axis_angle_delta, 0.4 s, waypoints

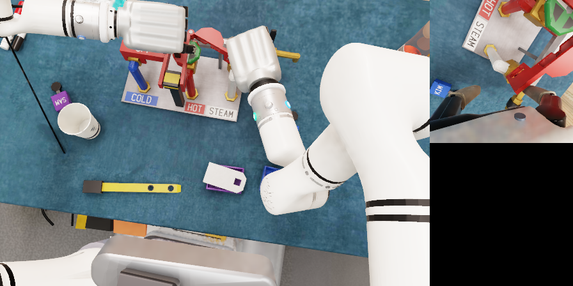R 426 -60 171, 23 6 -97, 85 47 23, 57, tips -3 60 127, -3 137 134, -9 86 77, -27 85 72, -46 91 69. L 436 75 191, 27 -21 -94, -3 -98 21, 11, tips -2 78 132, 0 115 139, 10 86 85, 28 87 81, 46 93 78. Camera 127 -52 755, 22 4 -97, 15 -99 -1

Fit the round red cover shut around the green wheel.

right position: -4.6 2.1 -0.3; rotation: 0.52 0.20 0.83 16.5; gripper: 6.3; thumb: 0.0 0.1 0.0; index: 0.0 -0.1 0.0
left position: 0.0 0.0 0.0; gripper: 0.0; thumb: 0.0 0.0 0.0; index: 0.0 -0.1 0.0
